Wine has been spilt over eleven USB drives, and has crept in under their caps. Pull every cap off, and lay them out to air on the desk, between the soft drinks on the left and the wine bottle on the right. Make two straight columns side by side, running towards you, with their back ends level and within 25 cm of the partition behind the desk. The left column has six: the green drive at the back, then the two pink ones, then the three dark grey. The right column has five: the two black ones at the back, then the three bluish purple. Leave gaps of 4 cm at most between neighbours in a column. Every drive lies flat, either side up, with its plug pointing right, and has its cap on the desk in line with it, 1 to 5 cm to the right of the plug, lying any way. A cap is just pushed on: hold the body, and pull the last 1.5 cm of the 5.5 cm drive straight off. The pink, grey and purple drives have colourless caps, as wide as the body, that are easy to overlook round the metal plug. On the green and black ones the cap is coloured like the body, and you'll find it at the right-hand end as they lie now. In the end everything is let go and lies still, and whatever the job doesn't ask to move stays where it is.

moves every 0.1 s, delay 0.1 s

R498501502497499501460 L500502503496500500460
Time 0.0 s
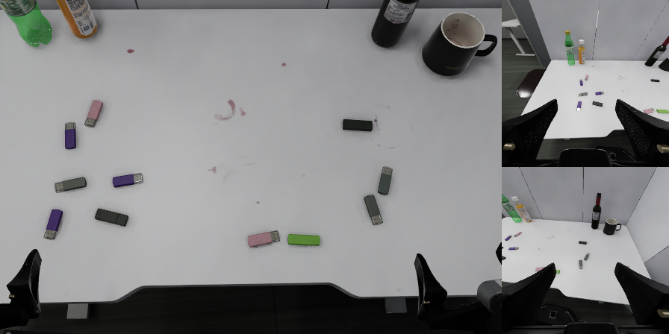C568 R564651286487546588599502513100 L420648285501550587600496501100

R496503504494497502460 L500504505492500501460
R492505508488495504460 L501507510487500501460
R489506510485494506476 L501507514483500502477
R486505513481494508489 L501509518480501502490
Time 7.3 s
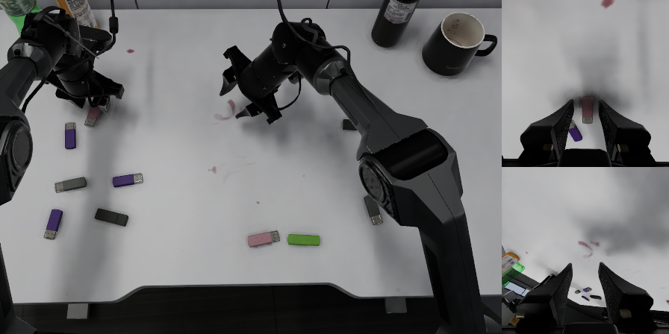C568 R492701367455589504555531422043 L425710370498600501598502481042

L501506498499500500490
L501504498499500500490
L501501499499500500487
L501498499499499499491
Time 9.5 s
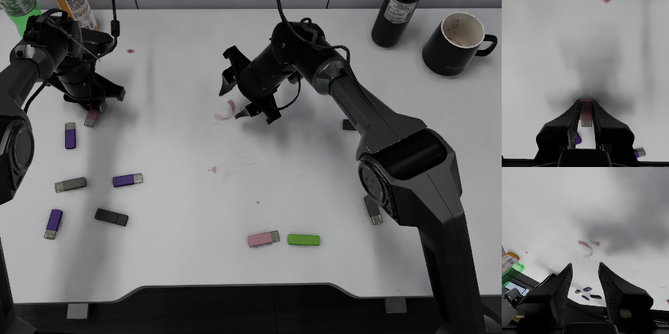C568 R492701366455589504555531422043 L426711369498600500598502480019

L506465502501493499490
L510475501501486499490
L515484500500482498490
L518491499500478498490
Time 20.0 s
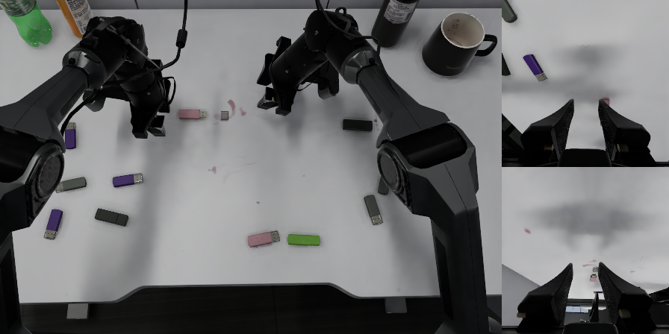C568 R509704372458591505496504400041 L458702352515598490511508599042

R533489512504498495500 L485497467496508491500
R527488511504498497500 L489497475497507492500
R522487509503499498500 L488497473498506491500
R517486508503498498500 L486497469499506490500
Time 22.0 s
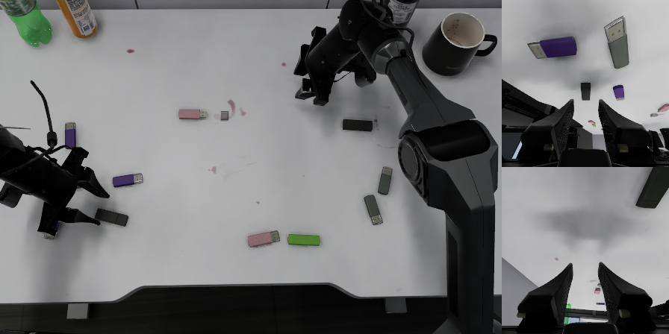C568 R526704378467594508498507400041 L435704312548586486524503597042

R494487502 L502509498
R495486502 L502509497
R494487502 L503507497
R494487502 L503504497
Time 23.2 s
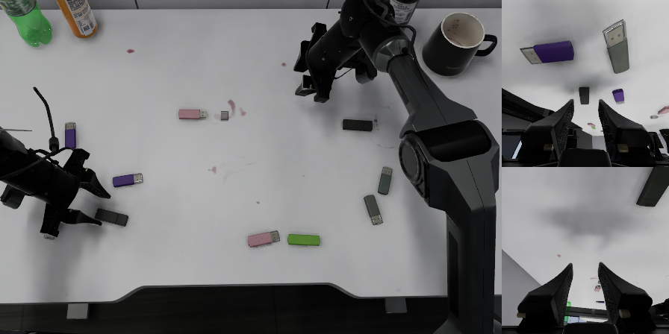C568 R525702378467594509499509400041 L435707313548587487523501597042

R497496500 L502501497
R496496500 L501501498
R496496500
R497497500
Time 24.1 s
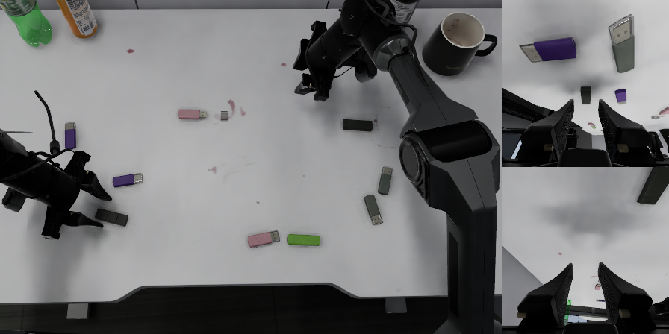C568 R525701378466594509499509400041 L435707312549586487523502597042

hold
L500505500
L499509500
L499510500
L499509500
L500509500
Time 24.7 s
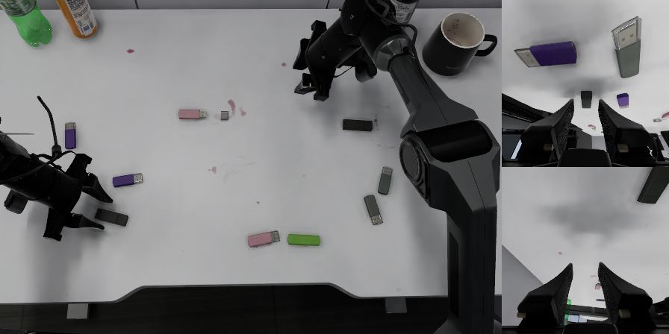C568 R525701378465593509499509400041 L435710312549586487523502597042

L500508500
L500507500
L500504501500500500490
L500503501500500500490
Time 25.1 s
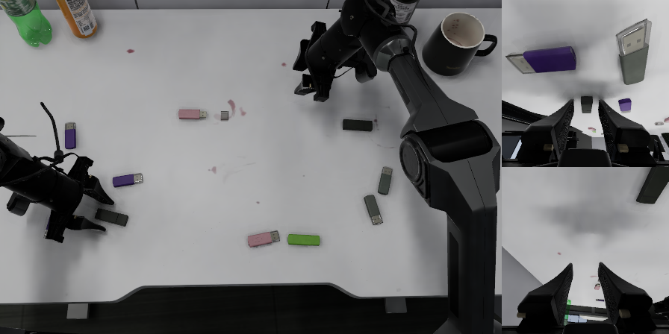C568 R525701378466593509499509400041 L435712311549586487523502597039

L499501501500501501487
L499499501500501501491
L499499501500500501481
L499499502500501501485
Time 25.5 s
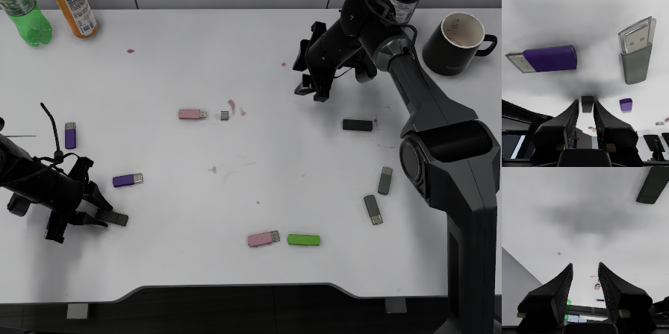C568 R525701378466593509499509400041 L435712311550586486523502597021

L499499502500501501491
L499499502500500501491
L499499502500500501491
L499499502
L499499502
L499499502
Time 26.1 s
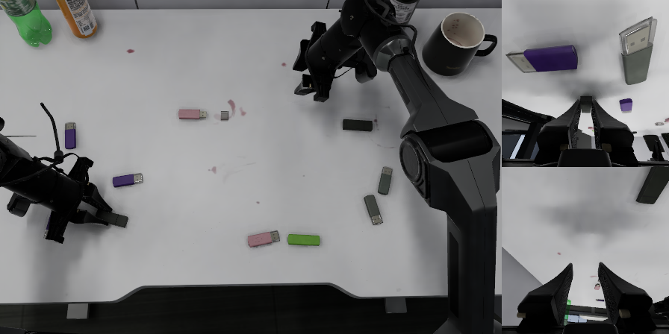C568 R525701378466593509499509400041 L435712311550586486522503597018

L499499502
L499499502
hold
hold
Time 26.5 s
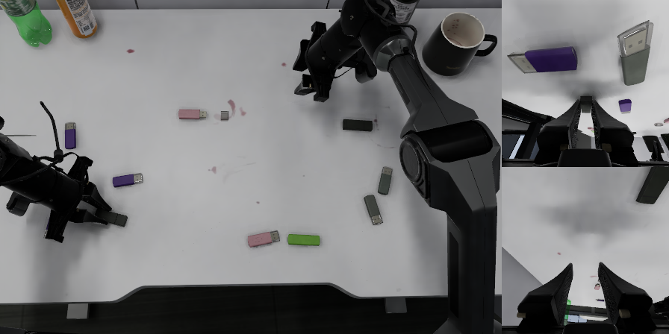C568 R525701378466593509499509400042 L435712311549586486522503598018

hold
hold
L500487500
L500474500
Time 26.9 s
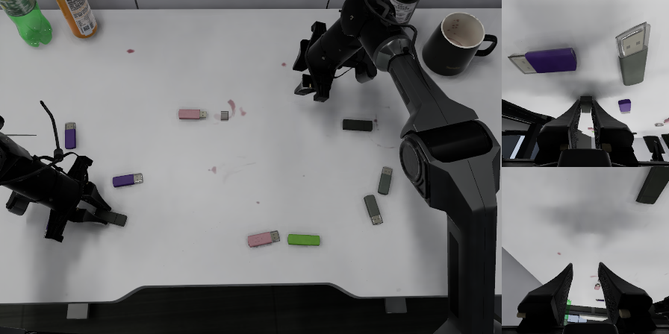C568 R525701378466593509499509400042 L435711312549586486522503597018

L508468506500502499490
L516469512499503500490
L525479520498504500490
L530486524498504501490
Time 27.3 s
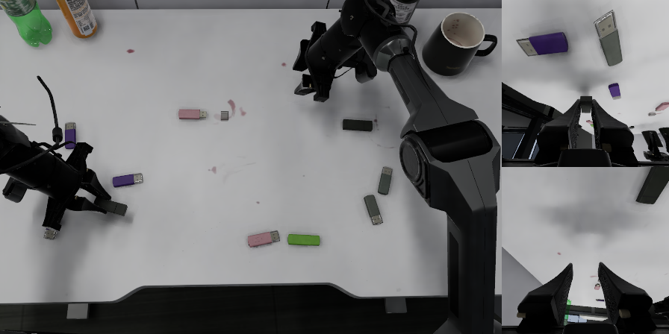C568 R525701378466593509499509400042 L438702316547587486525502597018

L529492523498503501490
L529497522497501501490
L530499523497500501490
L531499525497500501490
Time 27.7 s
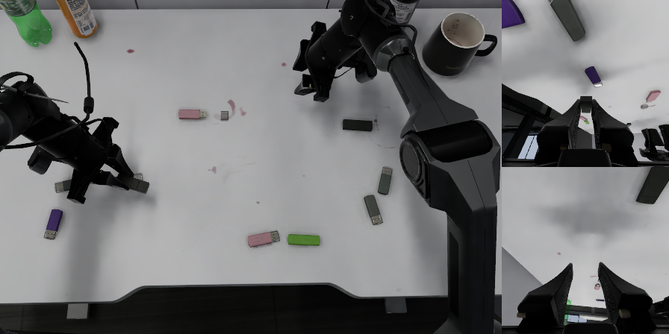C568 R525701378466593509499509400042 L448700326545588484528503596018

L523500518497500501490
L523500518
L526500521498498501490
L531499525498497501490
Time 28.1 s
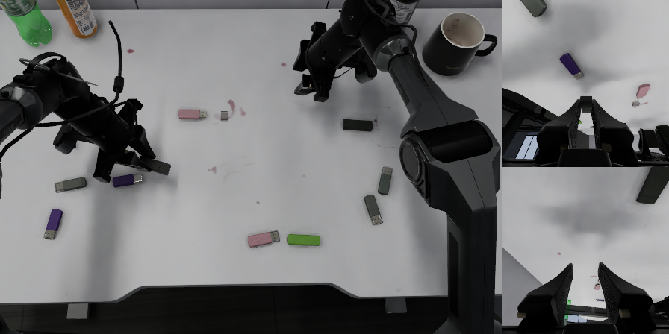C568 R525701378466593509499509400042 L455700333544588484527504596018

L524499518
L523500518498497500490
L525500521499497500490
L530500526499496500490
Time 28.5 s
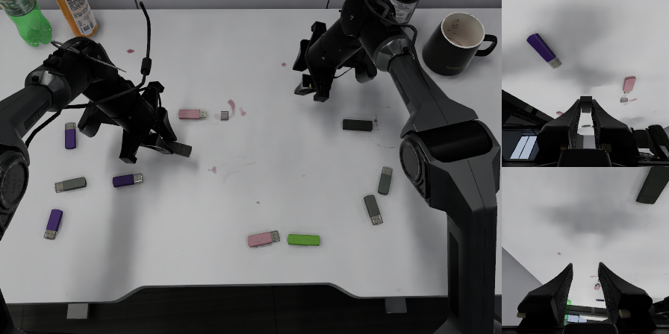C568 R525701378466593509499509400042 L464699341544589485524504597018

L523500518499497500490
L523500518499496500490
L525500521500495500490
L530499526500495500490
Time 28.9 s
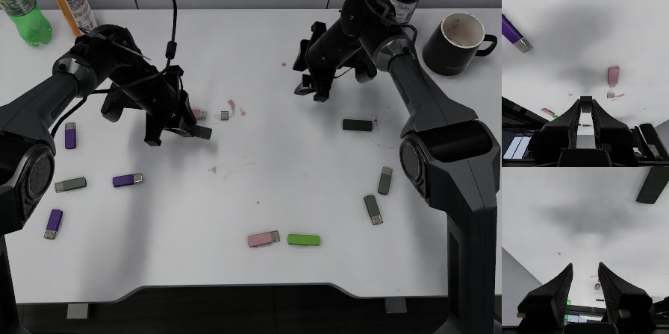C568 R525701378466593509499509400042 L473699349544589488520503598018

L523499518500496500490
L523499518500495499490
L525500521500494498490
L530500527501494498490
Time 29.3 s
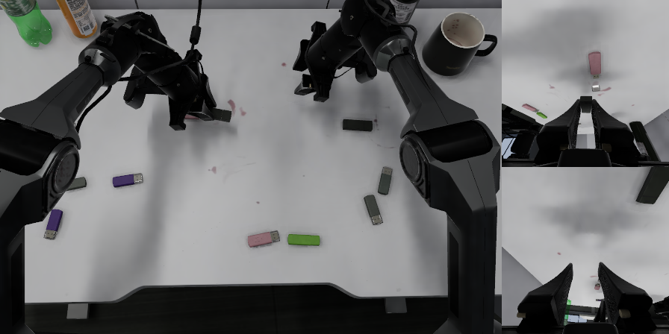C568 R525701378466593509499509400042 L481699358545589493514501599019

L523500519501495499490
L523501519501495498490
L526501522502494497490
L528502525503493496490
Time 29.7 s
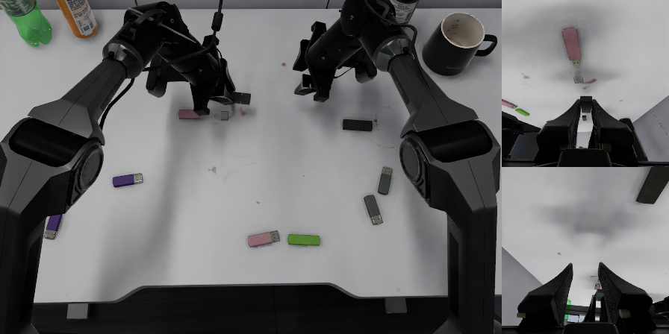C568 R525701378466593509499509400042 L490699366547588498508498600019

L527507523503493496490
L525513521503494496490
R489508500 L516518513502496497490
R480515500 L507518506
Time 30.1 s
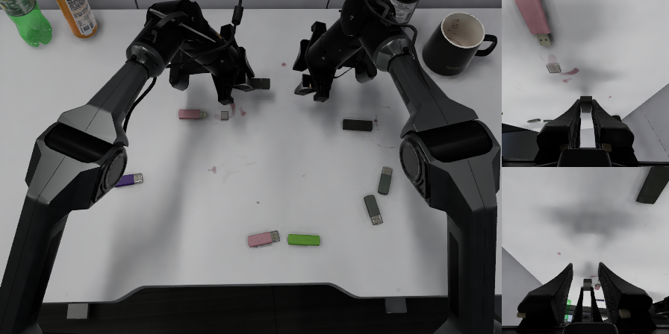C568 R525701378466593509499509400042 L499702373551586505501494600019

R476520500 L502515503
R476521501 L501512502
R480517503 L502512500
R487510504 L502509500
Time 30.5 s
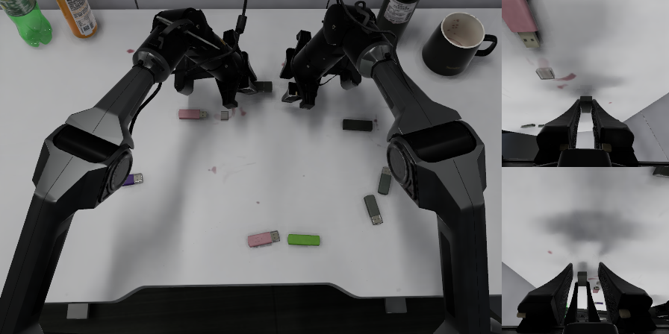C568 R518706377466594507500508400042 L500707374551586506499493600019

R489508505 L502505500
R490507505 L502503499
R490508504 L502501500
R490508503
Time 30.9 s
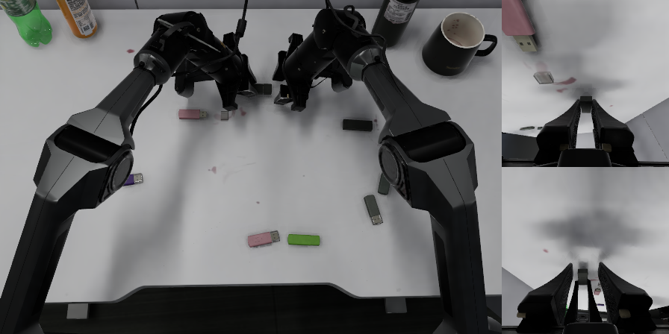C568 R515708377466594507500508400042 L500708374550586506499494600019

R490508504
R490507504
R491507504
R494505503
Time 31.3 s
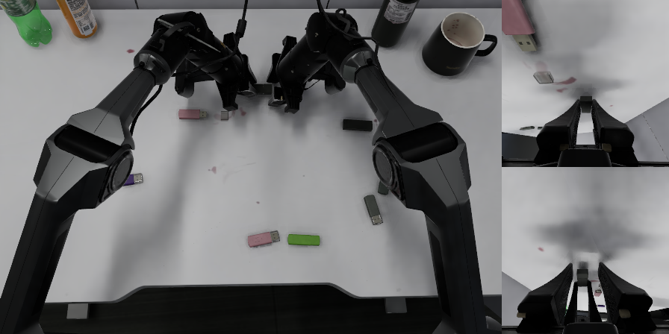C568 R513710377465594507500508400042 L500708374551586506499494600019

R496504504
R498503504
R498503504
R498503503
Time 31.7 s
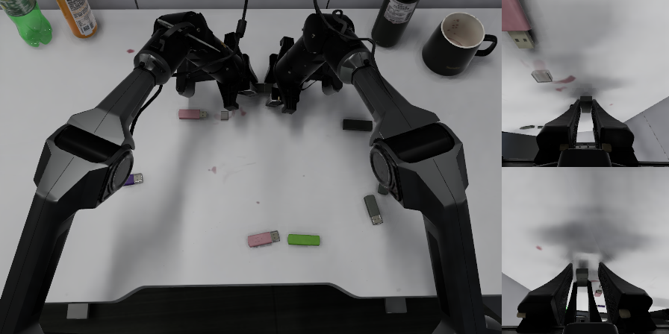C568 R512711377465593507500508400042 L500708374552585506499493600019

R498503503
R498503503
R498503503
R498503503
R498503503
R498503503
R499503502
R500502502
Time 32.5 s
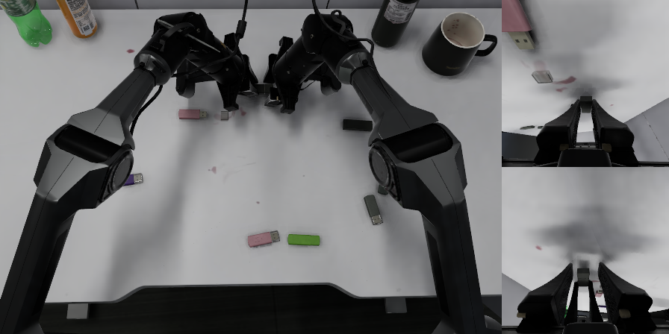C568 R511711377465593508499508400042 L500709374552585506499493600019

hold
hold
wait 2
R501500501500501499488
R501498502500501499488
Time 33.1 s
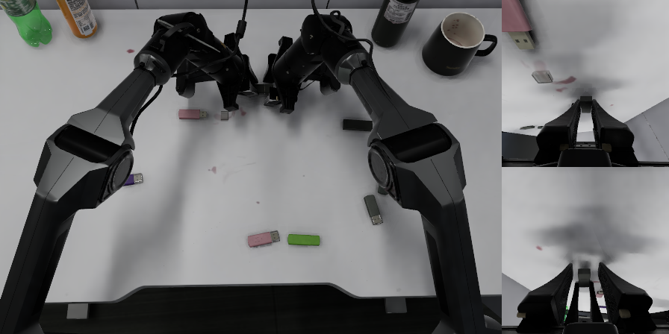C568 R511711378465593508499508400039 L500709374552585506499493600019

R501499501500500500473
R500499499500500500479
R500500499500500500490
R500500499499500500492
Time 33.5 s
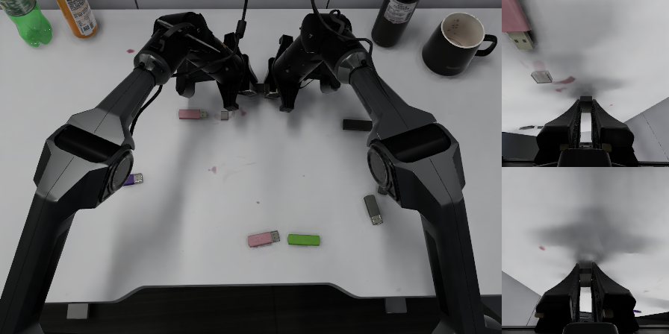C568 R511711378466594509498509400018 L500709374552585506499493600019

R500500499500499500492
R500500499500500500492
R503500498
R505500498
R509500498
R511499498
R514499498
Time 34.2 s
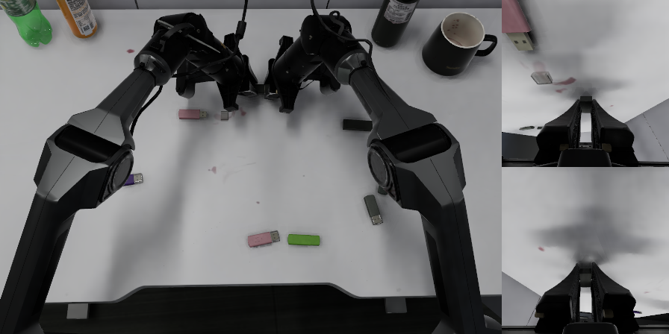C568 R511711378466594510498510400018 L500709374552585506499493600019

R517499499
R520500499 L499499500
R522501500 L498501501
R519500501 L498500502
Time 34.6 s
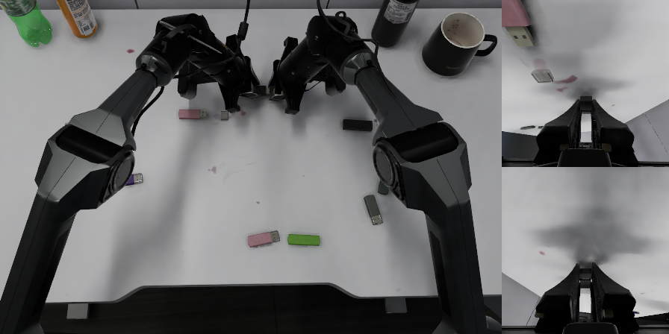C568 R515711378466594509499509400018 L501709374552585506499494600019

R516501500 L498502502
R513502498 L499504502
R512502498 L499505502
R511504498 L499507502
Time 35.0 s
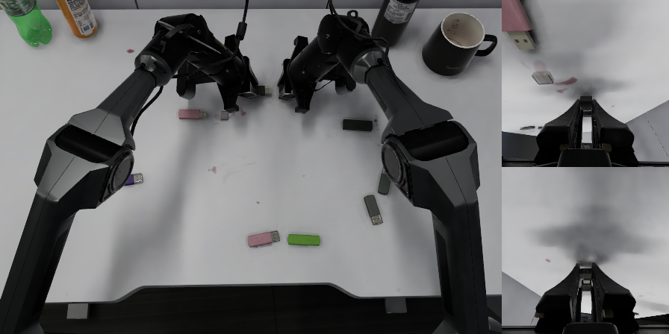C568 R519711378466594510498510401018 L500709374552585505499494600019

R510506498 L500508503
R509503497 L500505503
R508502497 L500501503
R507502497 L501497503
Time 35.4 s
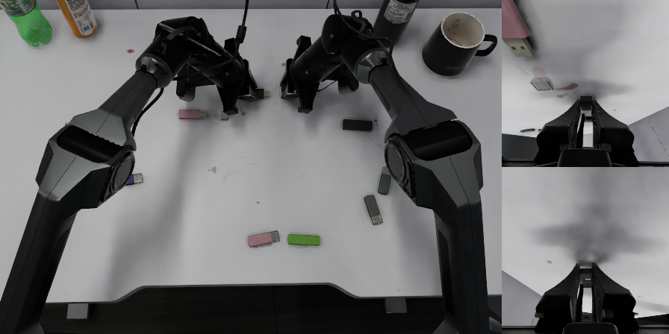C568 R520711379466593510498510401018 L500712373551586505500495600019

R506502497 L501497503
R506502497 L501497503
R506502497 L501497503
R506502497 L501497503
R506502497 L501497503
R506502497 L501497503
R506502497 L501497503
R506502497 L501497502
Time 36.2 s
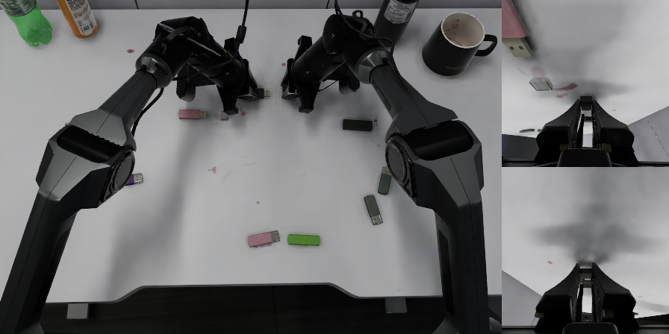C568 R520711379466593510498510401018 L500712374551586505499494600019

R506502497 L501497502
R505502497 L500498502
R503502497 L500498502
R501502497 L500498502
R500501498 L501498502
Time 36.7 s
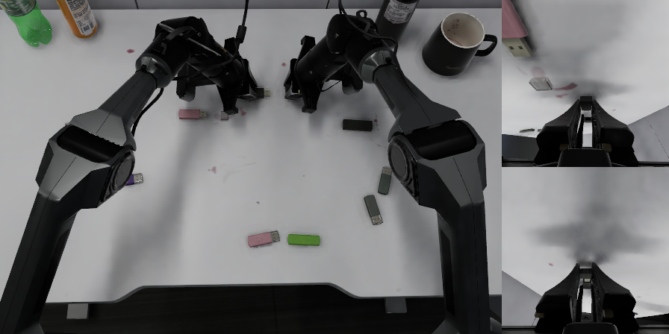C568 R521711378466593510498510401018 L500712374551586505499494600019

R499501498 L501498502
R499501499 L501498502
L501498501
L501498501
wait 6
R499501500500500500519 L500499501500500500518
R499501500500500500519 L500499501500500501518
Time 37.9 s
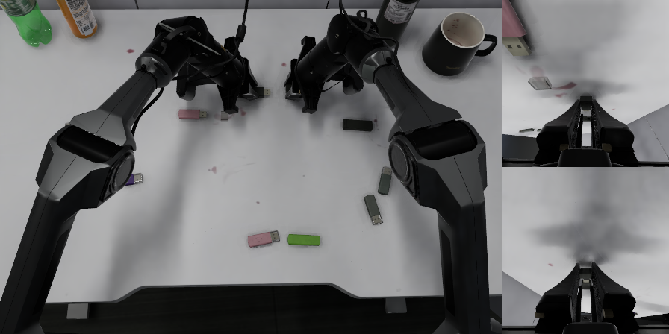C568 R522711378466593510498510401021 L500711374551586506499494600021

R499501499499500500513 L500500500500500501512
R500502499 L499504498
L497506497
R499502499 L497506496
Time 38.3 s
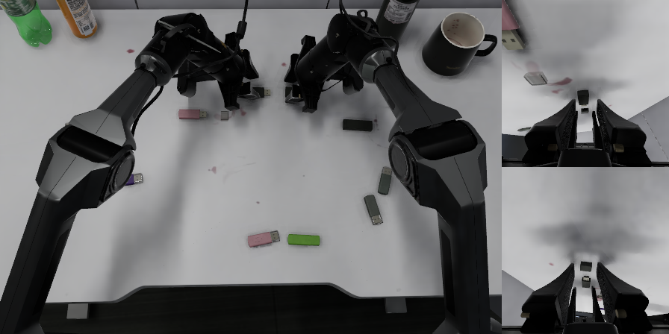C568 R522711379466593510498510401036 L501709375552585507499492600036

R500502499 L497506496
R502489499 L495494496498501501506
R504476499 L493480497498500501506
R512472496499500498506 L484476486496500505500
R518469495500501497506 L474475478494500509500
R519472496501501497500 L473484476493500510500
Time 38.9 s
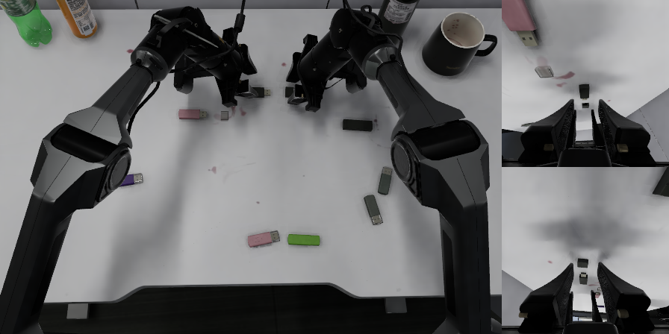C568 R523708377466594507499507400040 L499704374551586507499493600041

R528482490499502496500 L470495471492499512500
R535491484497502495500 L468503467492499513500
R534494484497501495500 L471505470493500512500
R535495484498501494500 L481504481496500508500
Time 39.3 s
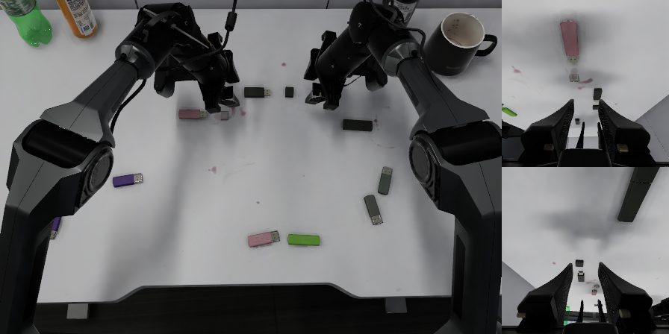C568 R532703374470595506497505400042 L490700366541591501500499600041

R537495483499501494500 L490503490497500505500
R539495483499501494500 L494502494498500503500
R541497484500501494500 L496502495
R539497486501501494500 L496502496
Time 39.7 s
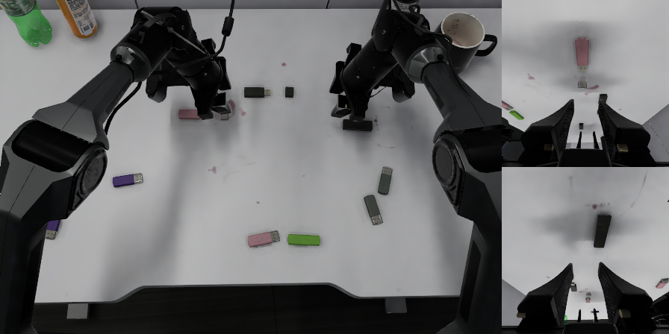C568 R544703367476597501495500400042 L487700363537593500500500600041

R534498488501501495500 L496502496
R523497493501500496500 L496502496
R518498495502500497500 L496502496
R516500496502500497500 L496502496
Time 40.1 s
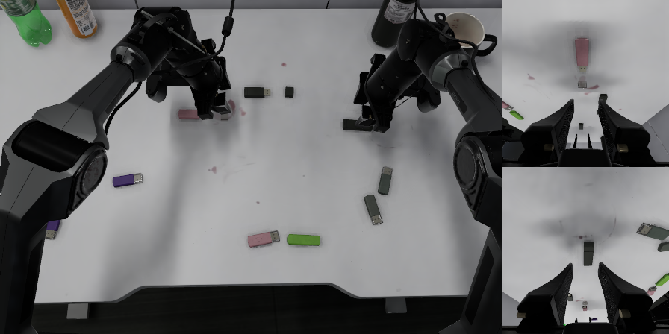C568 R554704362480598499493498400042 L487700363537593500500500600041

R515501496502500497500 L497502496
R514501497502500498500 L498502497
R510498499502499498500 L499501498
R506499501503499499500 L499501498
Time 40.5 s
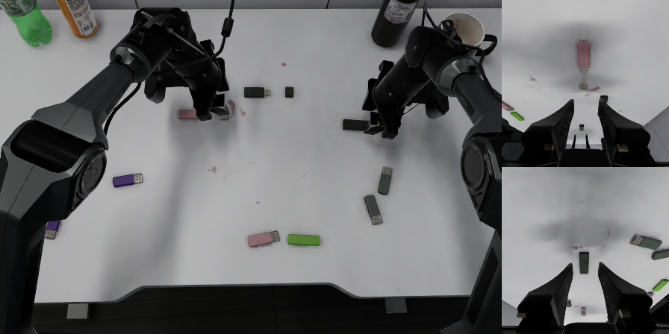C568 R558706360482598499492497400042 L486700363536593499500501600041

R503501503503499499500 L500501498
R502503503503499499500 L500501498
R502504503
R502505502
